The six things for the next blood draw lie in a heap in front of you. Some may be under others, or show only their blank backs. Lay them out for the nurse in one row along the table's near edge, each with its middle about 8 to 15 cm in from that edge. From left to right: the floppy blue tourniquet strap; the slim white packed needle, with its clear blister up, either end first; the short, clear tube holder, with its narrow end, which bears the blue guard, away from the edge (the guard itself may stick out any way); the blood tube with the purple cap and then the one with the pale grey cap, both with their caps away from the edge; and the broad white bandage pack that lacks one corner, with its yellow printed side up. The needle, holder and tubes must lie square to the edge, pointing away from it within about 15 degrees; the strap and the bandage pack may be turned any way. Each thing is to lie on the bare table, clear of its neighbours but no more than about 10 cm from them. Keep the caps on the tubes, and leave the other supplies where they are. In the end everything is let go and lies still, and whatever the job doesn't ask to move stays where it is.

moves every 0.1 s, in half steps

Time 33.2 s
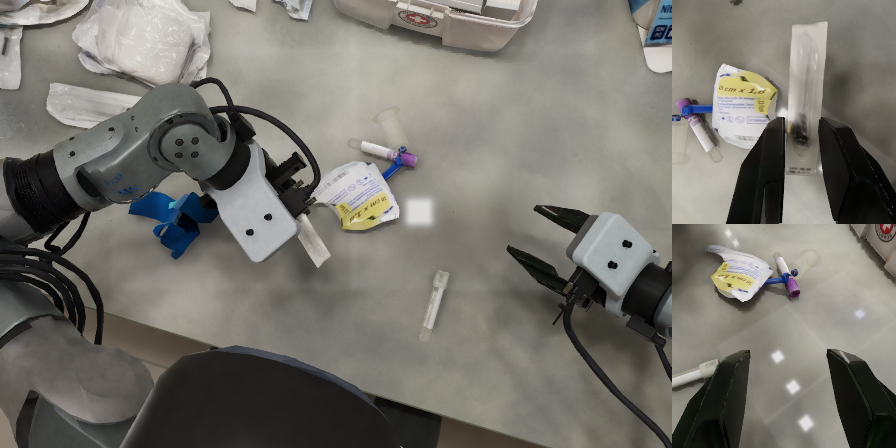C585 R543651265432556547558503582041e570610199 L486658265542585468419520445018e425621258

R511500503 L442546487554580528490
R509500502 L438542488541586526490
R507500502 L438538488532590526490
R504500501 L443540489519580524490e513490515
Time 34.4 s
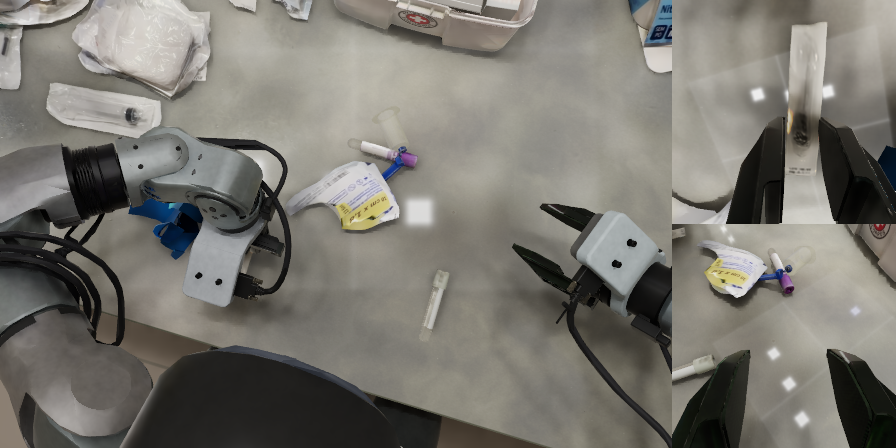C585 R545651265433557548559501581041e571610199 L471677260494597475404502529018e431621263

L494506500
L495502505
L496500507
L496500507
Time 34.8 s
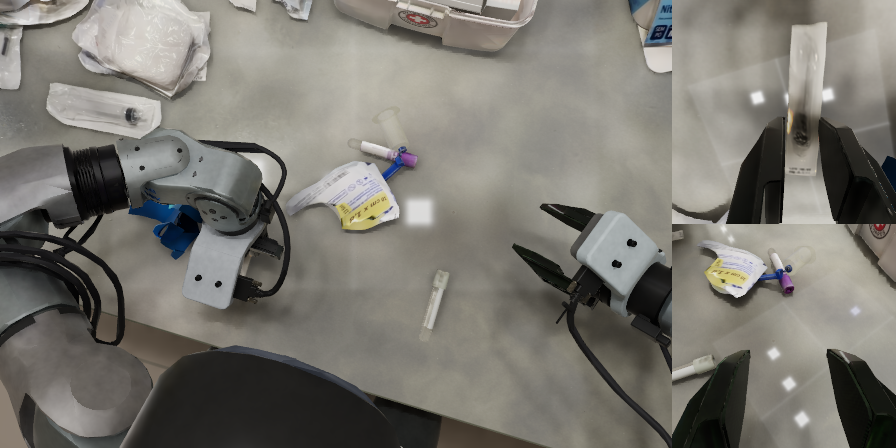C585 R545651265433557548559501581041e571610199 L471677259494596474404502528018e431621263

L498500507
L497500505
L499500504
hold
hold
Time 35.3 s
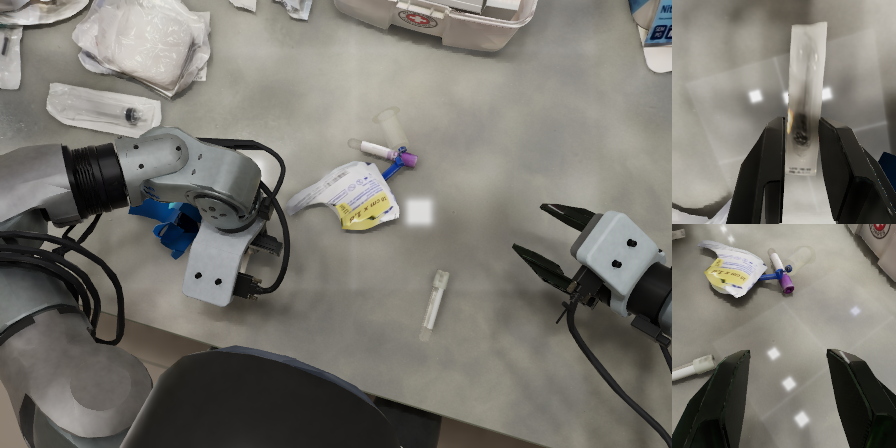C585 R545651265433557548559501581041e571610199 L470677260494597475404501528018e431621263

hold
hold
hold
R472508510500484494540 L499500498500500500518
R445514520500468485540 L499500498500500500518
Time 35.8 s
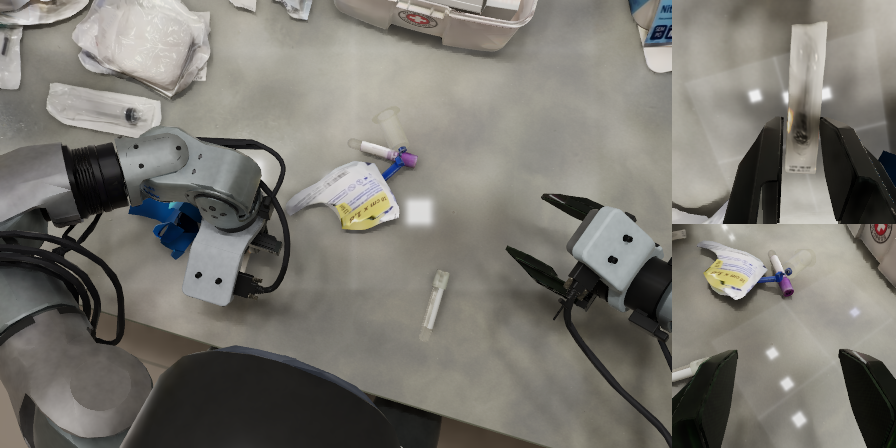C585 R542651267432558545555498584065e570611202 L470677260494597475404501527026e431620264

R412532525497446474527 L501484502499500498515
R398548521492434465508 L501470504
R390556521491426453500 L507450509496490493500e488458503
R395562518490424445500 L509442510492480488500e484450501
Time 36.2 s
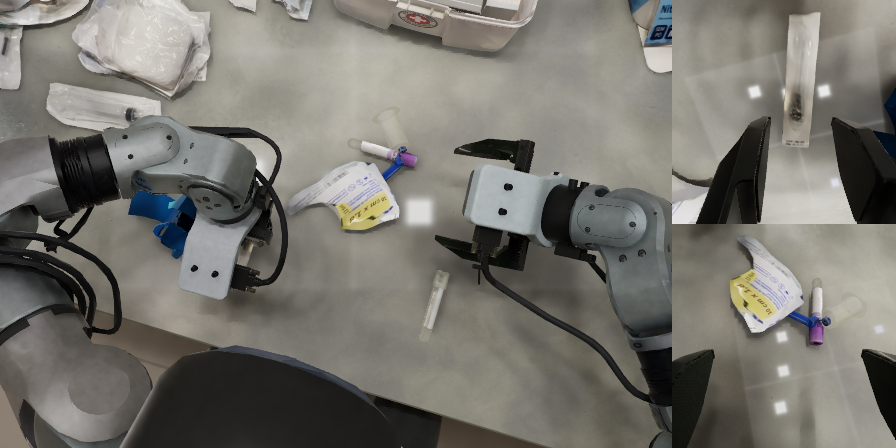C585 R522655274432572517515490598081e567618220 L470672263496597476403502524035e430617264

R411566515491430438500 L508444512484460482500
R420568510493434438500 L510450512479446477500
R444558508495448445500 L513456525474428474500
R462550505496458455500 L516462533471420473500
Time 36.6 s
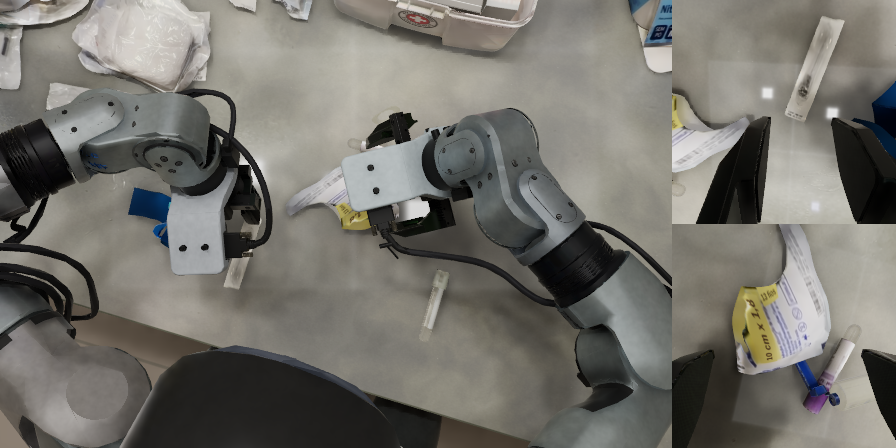C585 R507665276457590493475496597081e554619240 L471664266516593466402514489035e425610261

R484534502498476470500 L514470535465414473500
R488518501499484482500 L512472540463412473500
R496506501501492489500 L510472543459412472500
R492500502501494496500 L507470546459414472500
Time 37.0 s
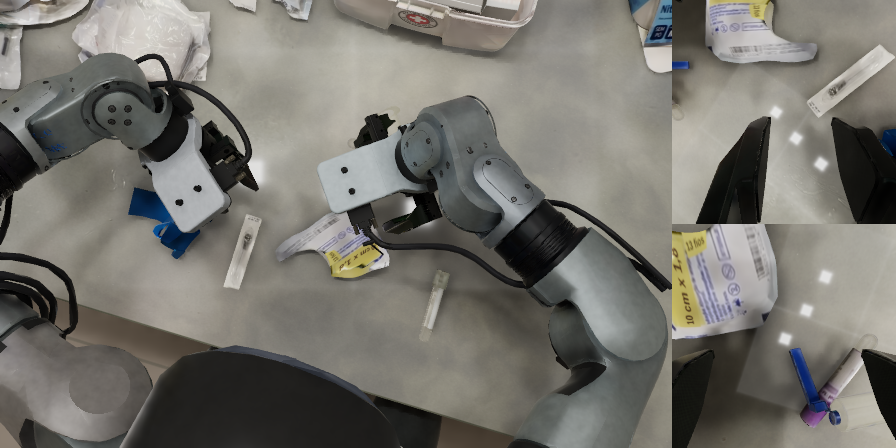C585 R506668276467594488467500595081e550618244 L472660271547580463423517439035e422608257

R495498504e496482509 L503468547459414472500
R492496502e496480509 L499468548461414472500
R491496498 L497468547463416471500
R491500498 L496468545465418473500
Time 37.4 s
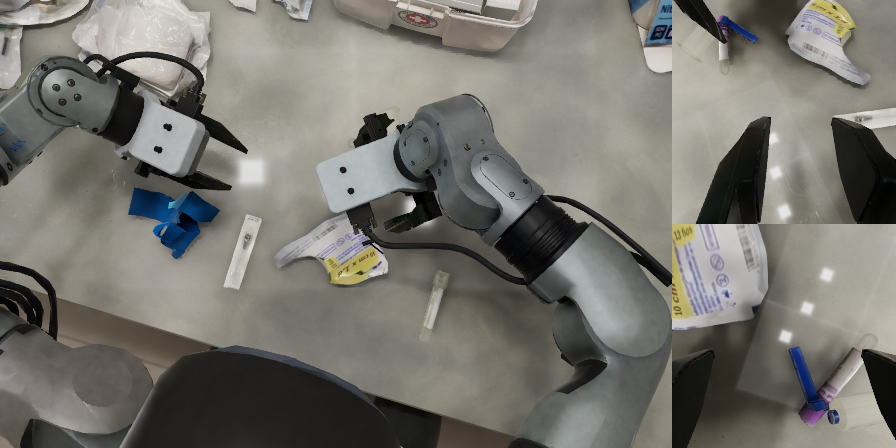C585 R506668276468594488466501594081e549616245 L472655279574563477465507407035e419606253

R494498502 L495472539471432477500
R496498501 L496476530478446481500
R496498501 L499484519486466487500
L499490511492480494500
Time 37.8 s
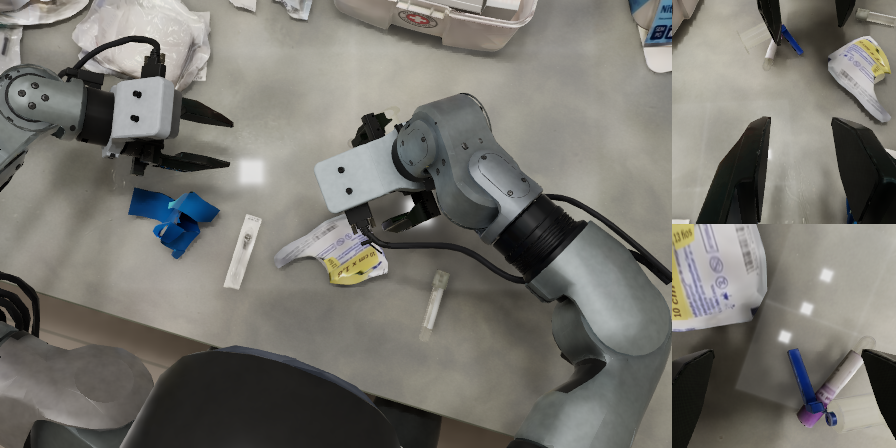C585 R506668276468594488466500594081e549616245 L471652283584554493493496400035e418604250

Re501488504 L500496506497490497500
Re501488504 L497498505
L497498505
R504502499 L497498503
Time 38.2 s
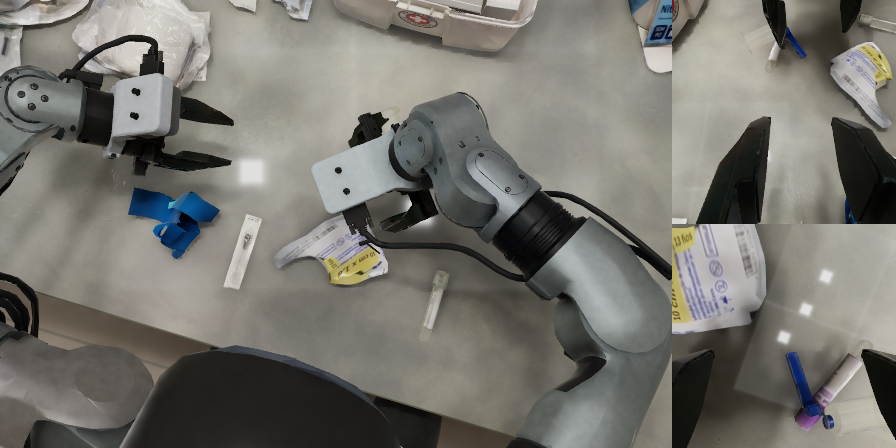C585 R505668276468594488465500594081e549615245 L471652284584553494496495400035e418604250

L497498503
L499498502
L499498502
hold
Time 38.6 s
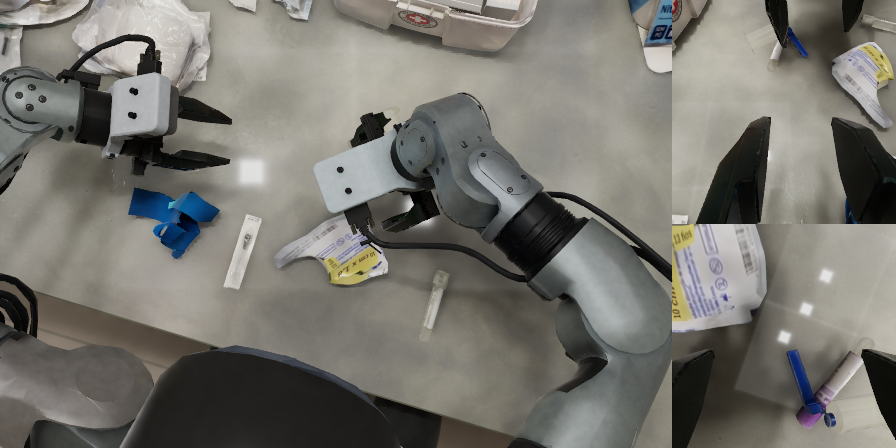C585 R506668276468594488465500594081e549615245 L471652284585553495497495400035e417604250

hold
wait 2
R497496482
R493494462
R491494438
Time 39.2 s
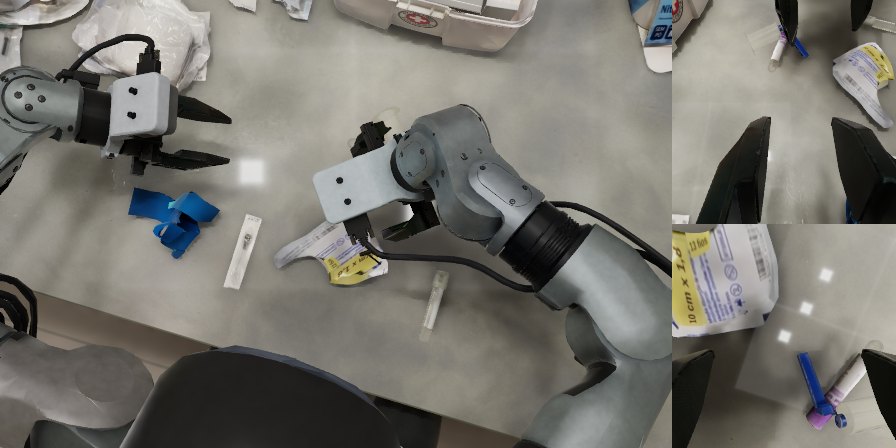C585 R506667273469594489466500594081e551614244 L471652284585553495497496400035e417604250

R484496423
R483506432
R482514445
R484528467
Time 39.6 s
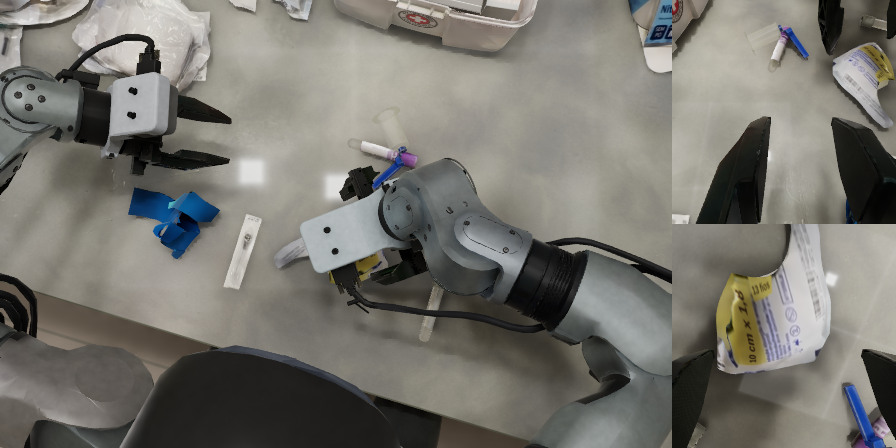C585 R503668262468594488466500594081e554615242 L471652284585553495497496400035e417604250

R486536481
R487540491
R486542496
R489536497
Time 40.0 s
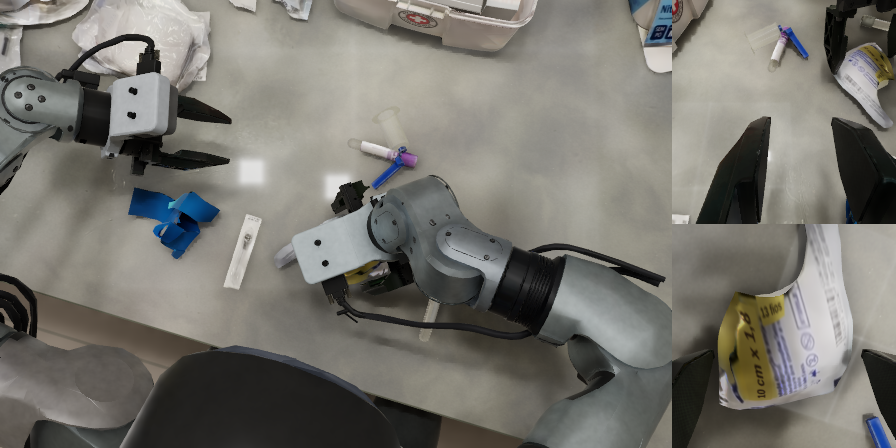C585 R500674260468594488466501594081e552619241 L471652284585553495497496400035e417604250

R491530498
R494520500
R493512498
R495508497
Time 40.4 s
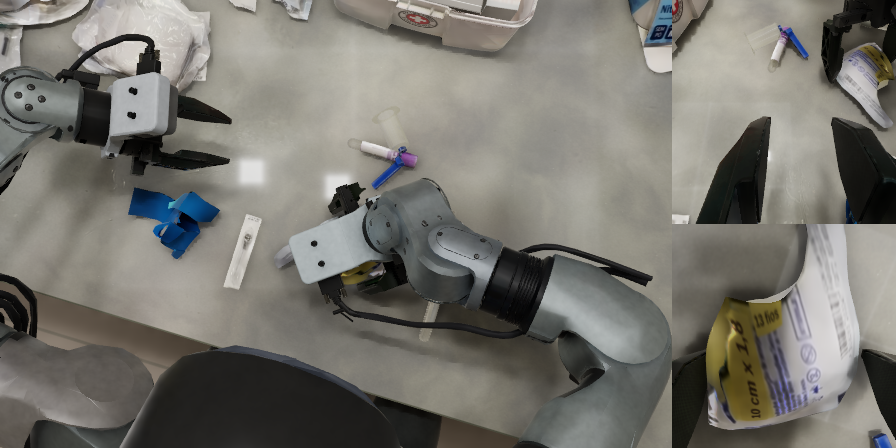C585 R500677260468594488466500594081e551621241 L471652284585553495497496400035e417604250

R497506497
R497504497
R497504497
R497504497
hold
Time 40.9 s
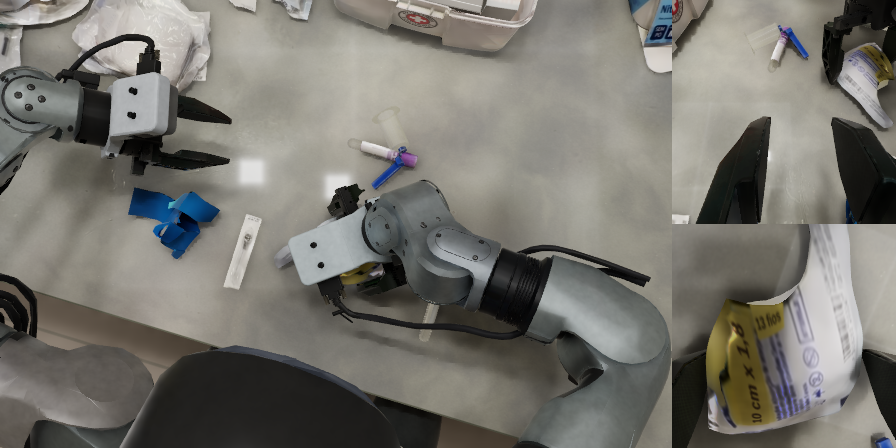C585 R500678260468594488466500594081e551621241 L471652284585553495497496400035e417604250

hold
hold
R499500498500502500474
R499502498500502500474
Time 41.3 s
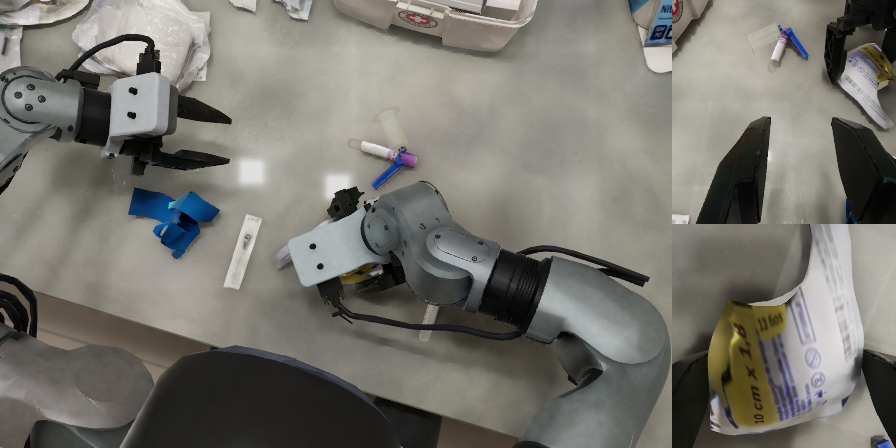C585 R499678260468594489466500594077e551621241 L471652284585553495497496400035e417604250

R500500500500502500479
R500500500500500500479
R500502500500500500479
hold
R504486501
R508470500501498502490
R533454493501488504490
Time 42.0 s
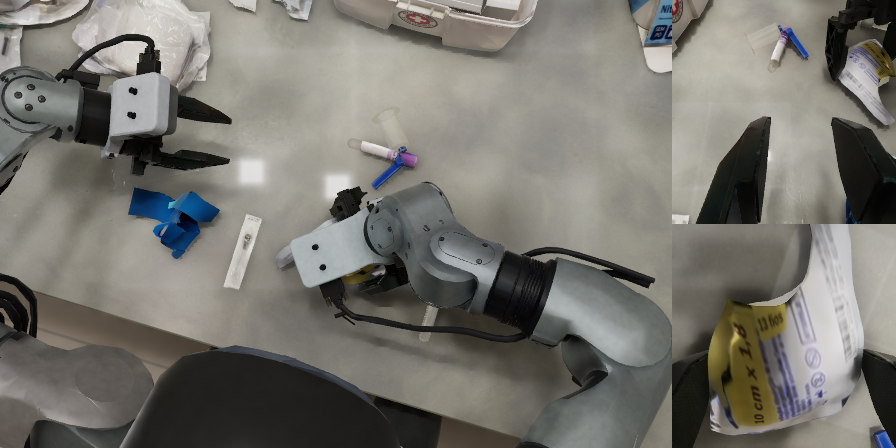C585 R501676260468594489465499594077e553619240 L471652284585553495497496400035e417604250

R552444485502480506490
R582450468502470508490
R600460457503462510490
R625474450504462507490
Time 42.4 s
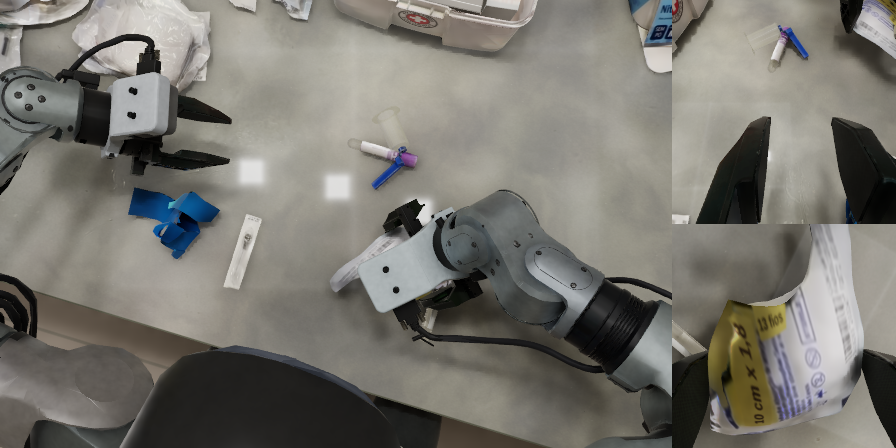C585 R518669254468593485453497588077e564611230 L471652284585553495497496400035e417604250

R626480447505456505490
R631486448504462499490
R625488450499464498490e516478439
R604502458497472497490e509494460
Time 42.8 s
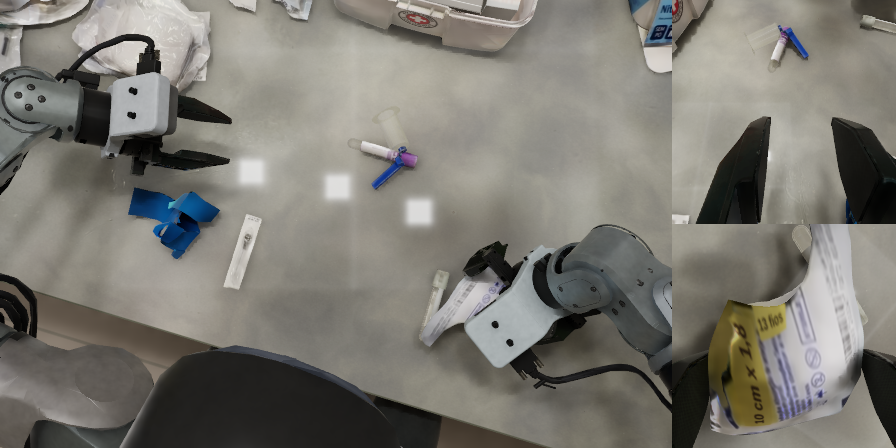C585 R540668244471593479436498577077e570606217 L471652284585553495497496400035e417604250

R583512470499478496490
R550526486501488496490
R528540490
R511540495
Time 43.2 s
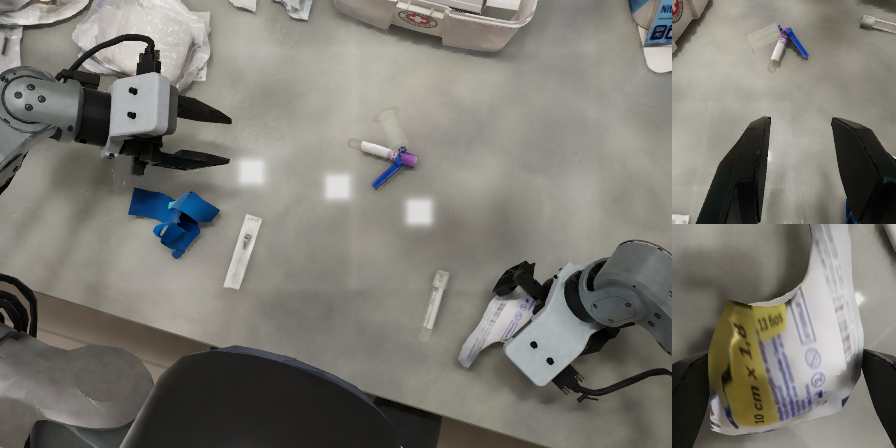C585 R548673241474593476430499571077e570608215 L471652284585553495497496400035e417604250

R508532498
R506518498
R506510498
R506504498
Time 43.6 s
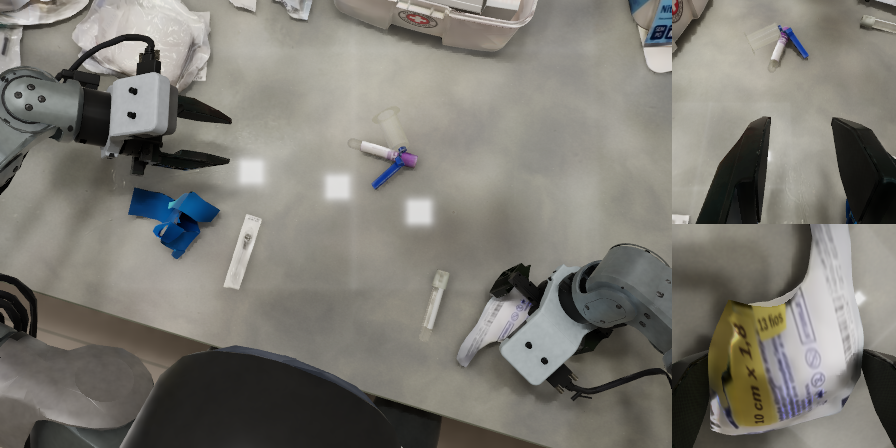C585 R548677241474594476430499571077e570610216 L471652284585553495497496400035e417604250

R504502499
R504500499
R504498499
R504498499
R504498499
R504498499
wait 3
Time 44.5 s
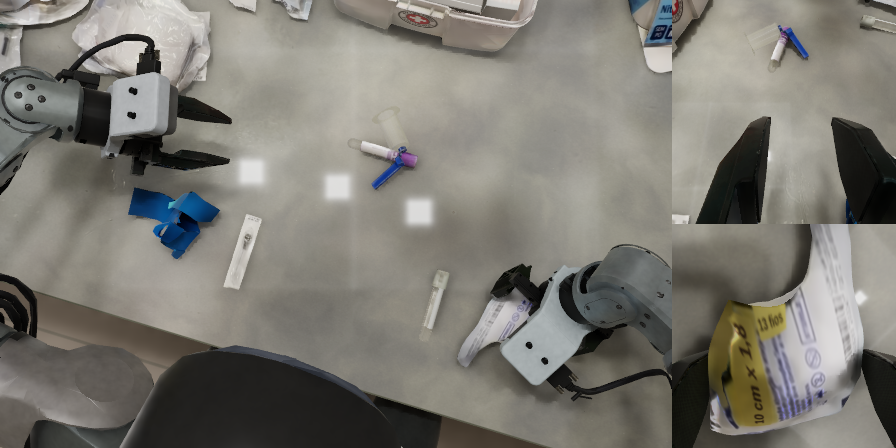C585 R548677240474594476430499572077e570610216 L471652284585553495497496400035e417604250

hold
R501500502500500500514 L482502509500500494500
R501500502500500500506 L464504519501498487500
R501484504500500500505 L435504529501490487500
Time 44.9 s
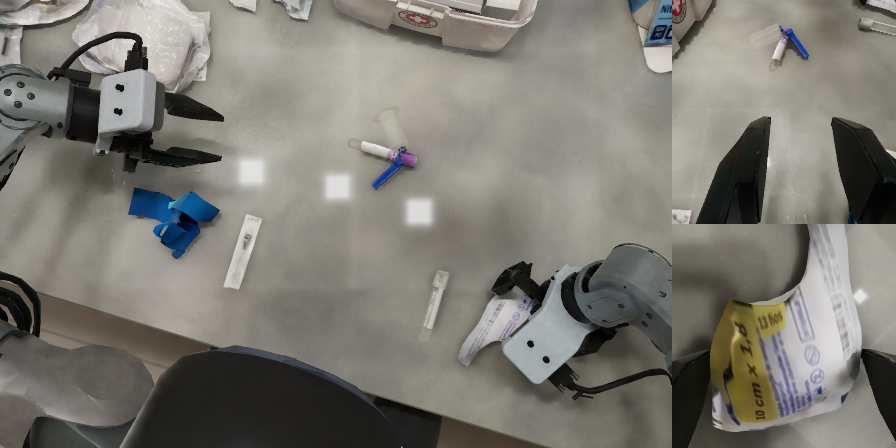C585 R549677241475594476431499572081e570610216 L467652285587549495497495400035e417605250

R501468504 L419500529502484491500
R498450513499512504500 L418494526501480498500
R490442522499522511500 L429492520503480503500
R476444538497544518500 L451494512501486504500
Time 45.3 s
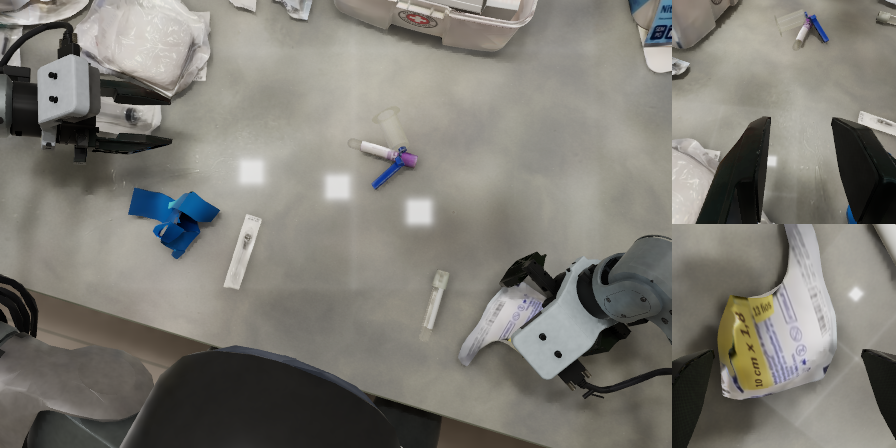C585 R548669243470593478437498578081e571606215 L455652289588548504507496400035e417606249

R464450548496560522500 L469496507501490504500
R453464561491578527500 L484500502
R447472569485588529500 L490502501
R443484579479594529500 L494502502
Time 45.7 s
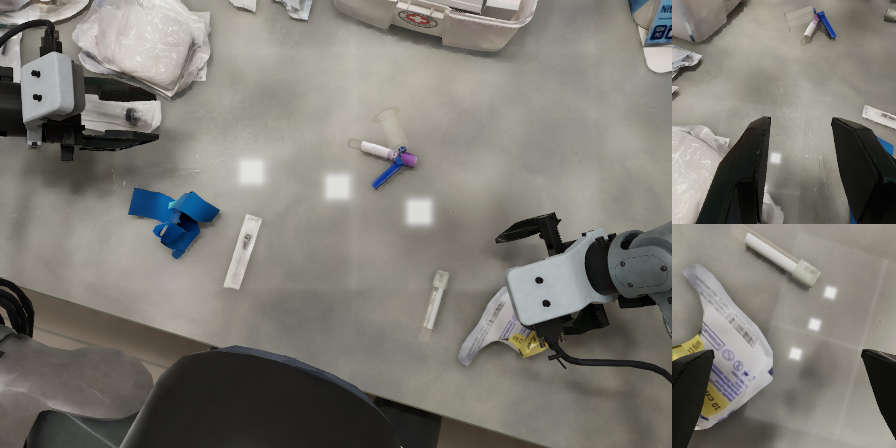C585 R541663254450586491479498598081e571605215 L452651290587548507510496401035e417605249

R440490580476594526500 L494502500
R440496582472594518500 L496502499
R442498581468592511500e485530544 L496502499
R439500584466588499500e473532566 L496502499
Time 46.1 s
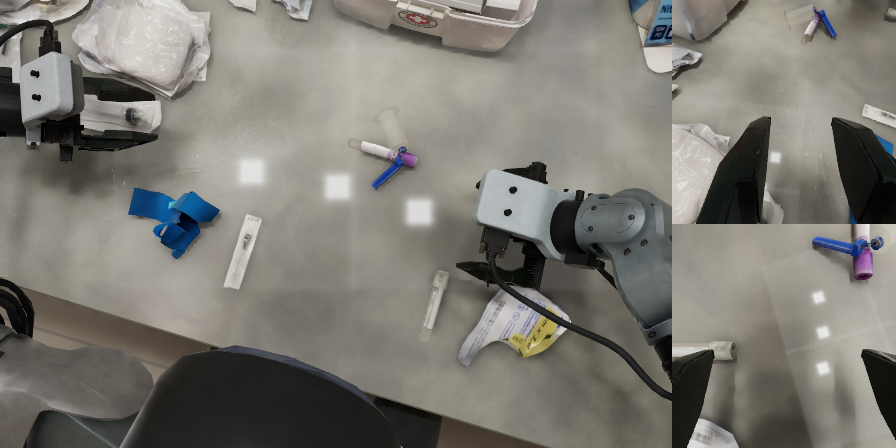C585 R530663268441580509533514593081e568608223 L452651289587549507510496401035e417605249

R442498587466584489500
R449498583468578470500
R451506576469574457500
R456510565474562445500
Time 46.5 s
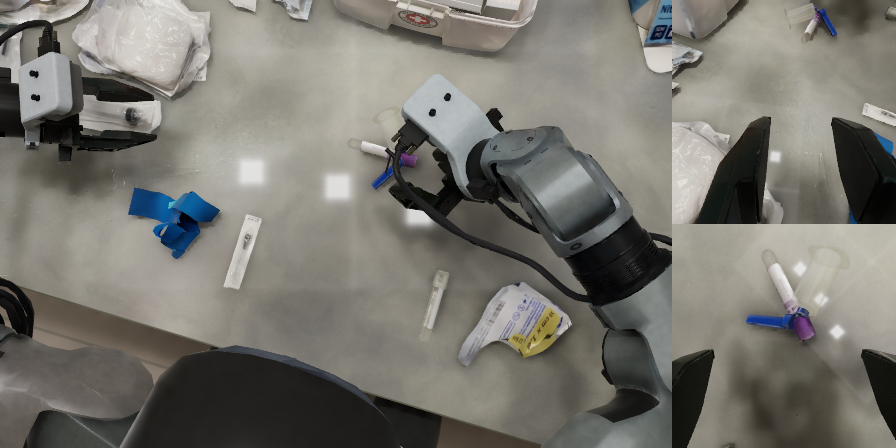C585 R518663284462591517572517567081e555612241 L452651289587549507511496401035e417605248

R467514559480556437500
R487512543488544443500
R502512530493534452500
R507508519498520470500
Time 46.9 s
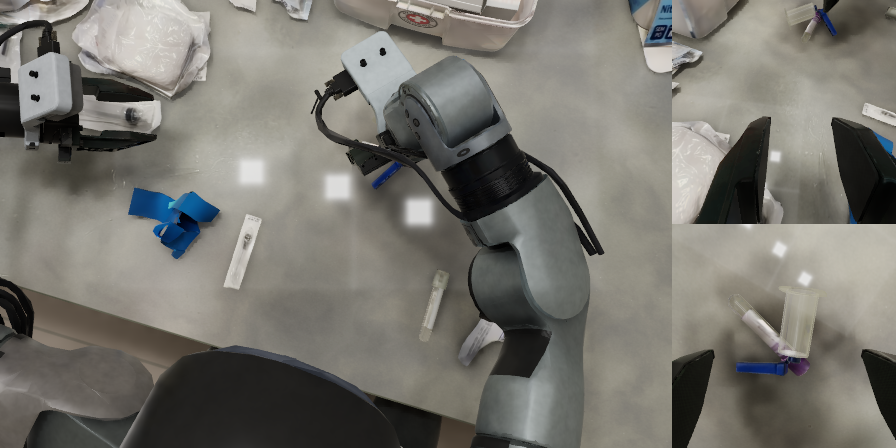C585 R512666291494599514588499548081e533612252 L452651289587549507511496401035e417605248

R504504515501510481500
R512500513503506489500
R503496510504500493500
R500496508505498495500
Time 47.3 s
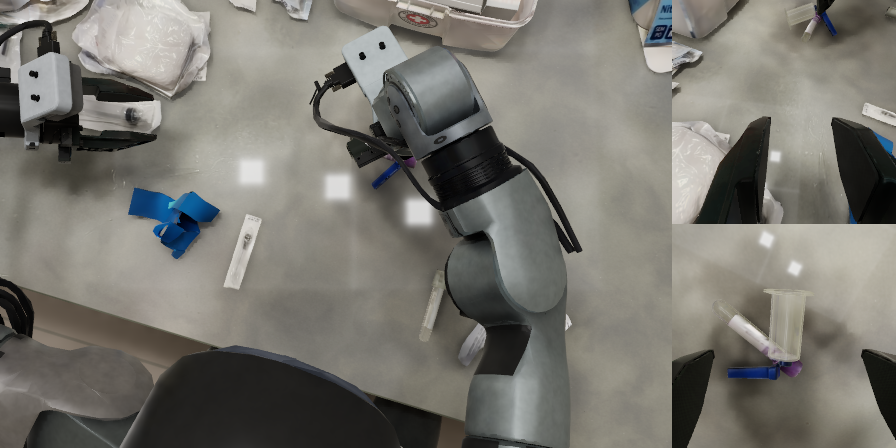C585 R514666292500599513590495543081e529611253 L452651289587549507511496401035e417605248

R500494506505496495500
R498494507505496495500e499488502
R497496505503496495500e499488502
R497498503
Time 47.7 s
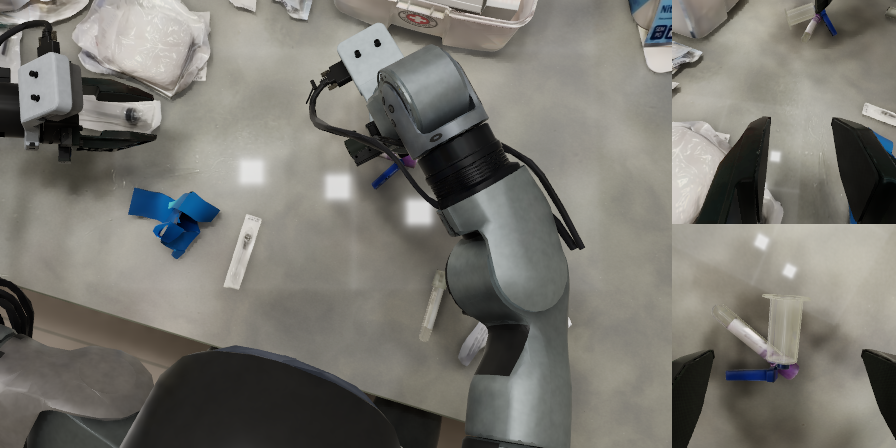C585 R514666292501599515589492545081e529609253 L452651289587549507511496401035e417605248

hold
hold
R503498503
hold
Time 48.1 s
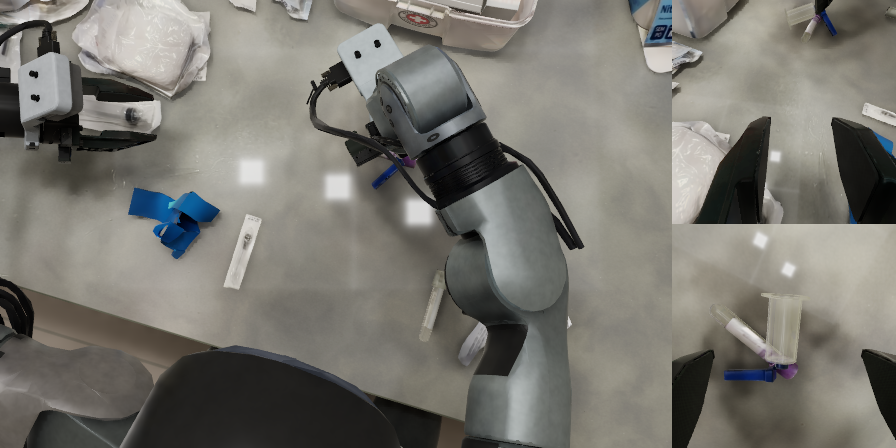C585 R514666293502599515589491545081e529609254 L452651289587549507511496401035e417605248

hold
hold
hold
hold
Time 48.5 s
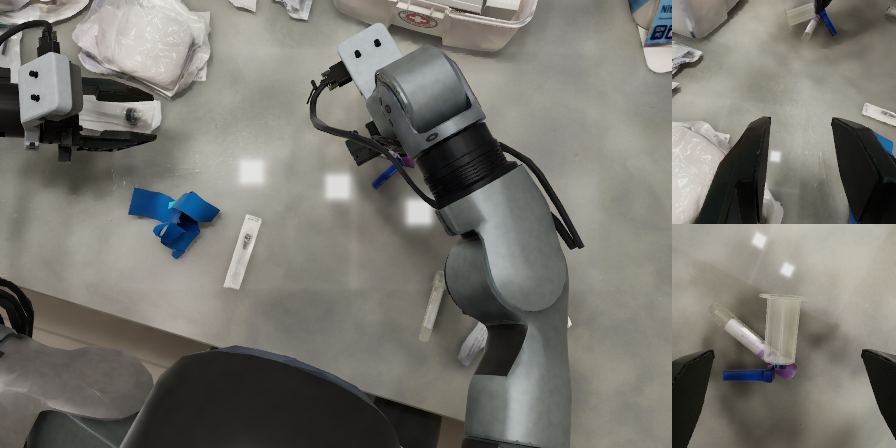C585 R514666293502599515589491545081e529609254 L452651289587549507511496401035e417605248

hold
hold
hold
R501506502502502499460
R499514504501504498460
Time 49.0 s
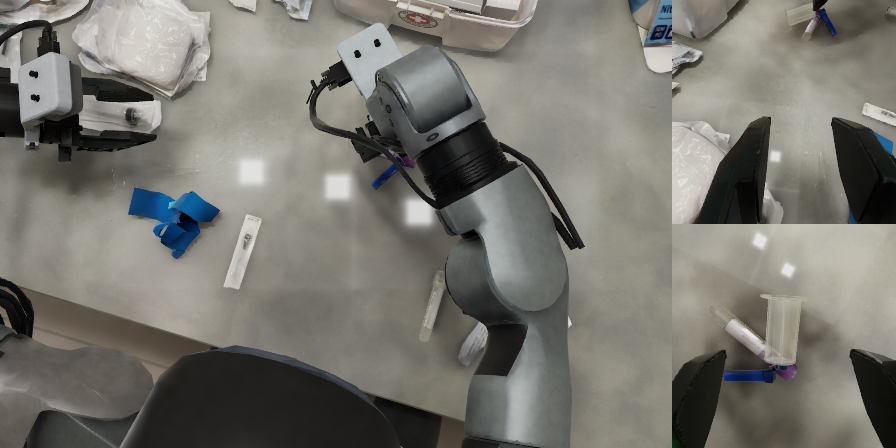C585 R514666293502599516589491544058e528609254 L452651289587549507511496401035e417605248

R497524505499508496467
R497530505498508494486
R503534510500508494495
R509536510502506493500
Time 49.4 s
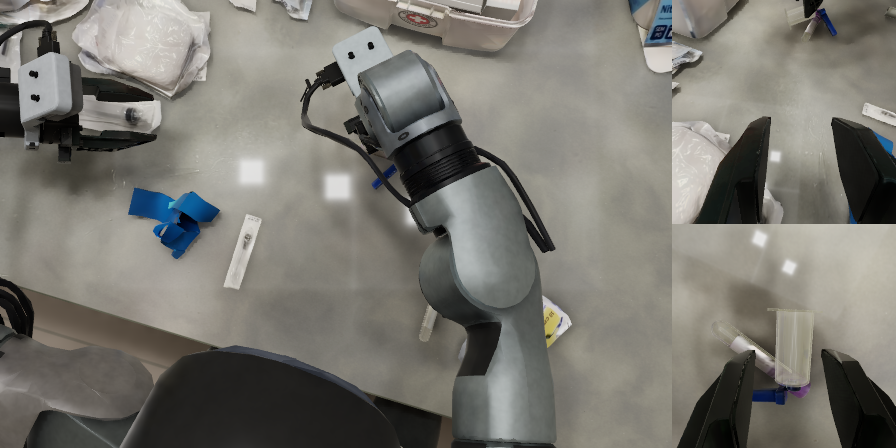C585 R512671293503599514591491540035e523610253 L452651289587549507511496401035e417605248

R509530508502502493500
R510526507503500495500
R509518502
R509512502
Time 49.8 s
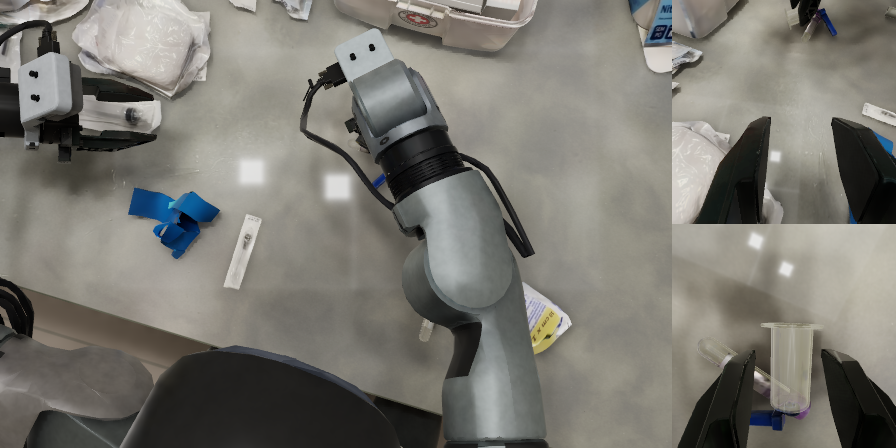C585 R512674294504599515591490540035e520611253 L452651289587549507511496401035e417605248

R506508498
R506506500
R506506498
R506504498
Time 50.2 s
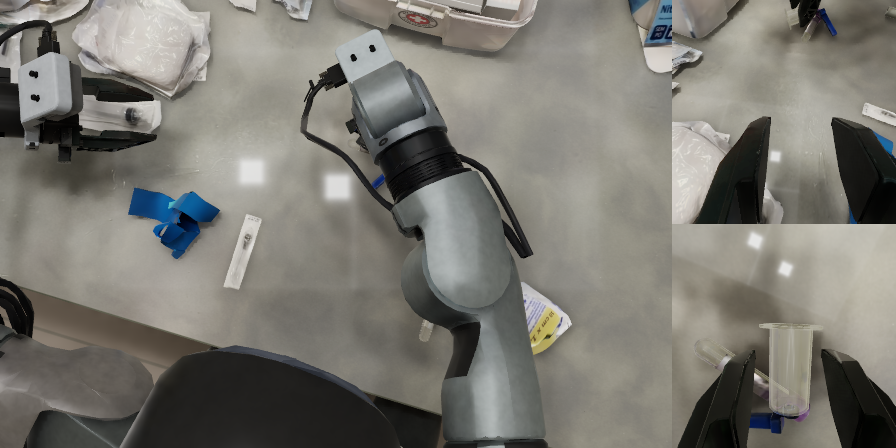C585 R513675295505599515591490540035e520612253 L452651289587549507511496401035e417605248

R504504499
hold
hold
hold
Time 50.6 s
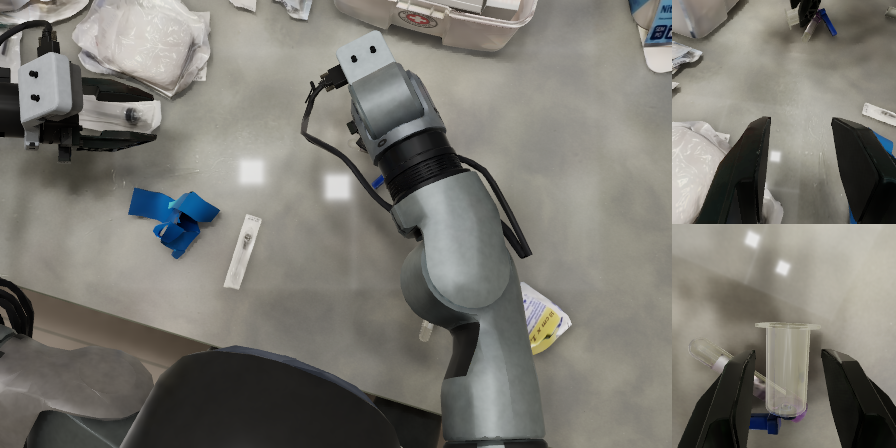C585 R513675294506599516591488540035e520612253 L452651289587549507511496401035e417605248

hold
hold
R500500500500500500465
R500500500500500500465
R500500500500500500478
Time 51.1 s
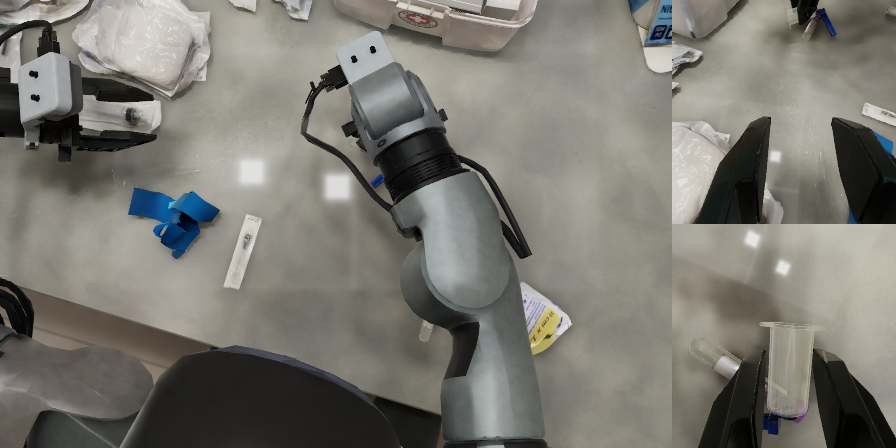C585 R513675294506599515591488540024e520612253 L452651289587549507511496401035e417605248

R500500500500500500478
R500500500500500500478
hold
R499484498498498501490
R499468496496496501490
R491454490491484505490
R483450484488474508490
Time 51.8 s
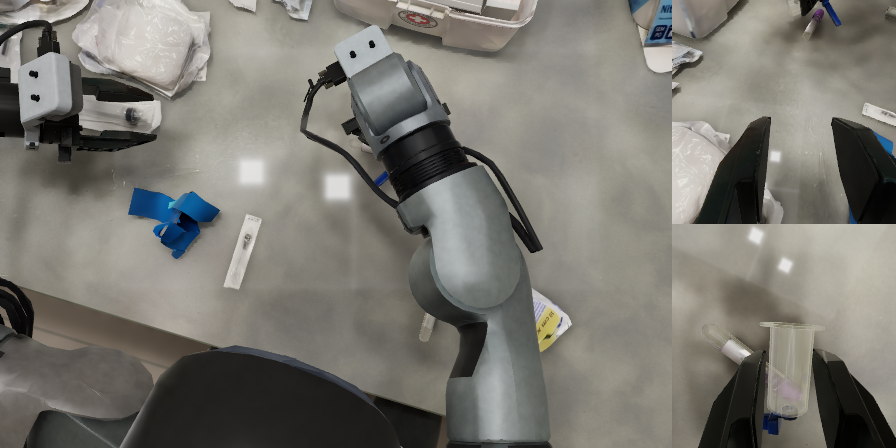C585 R512670294503599513589491545023e522609254 L452651289587549507511496401035e417605248

R475460472484450509490
R474472462482434509490
R469486451480414510490
R459494443479402512490
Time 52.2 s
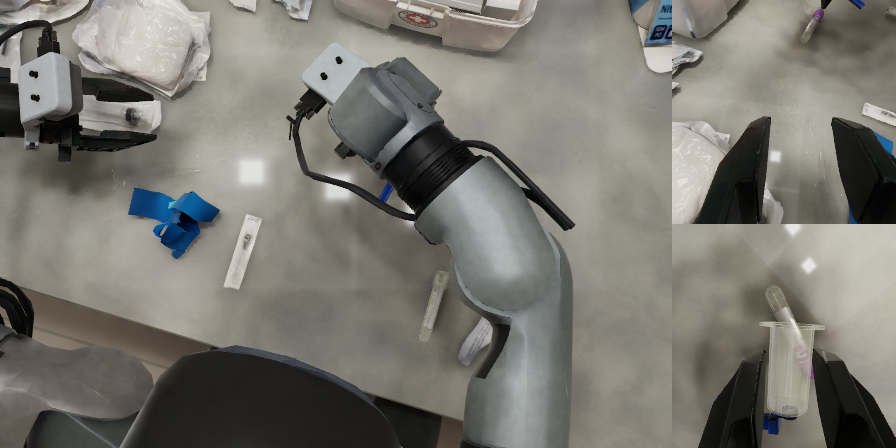C585 R507666287494600501564503577023e527604254 L452651289587549507511496401035e417605248

R461498436478398510490
R462498434480396512490
R463498436483396513490
R466496439485396515490
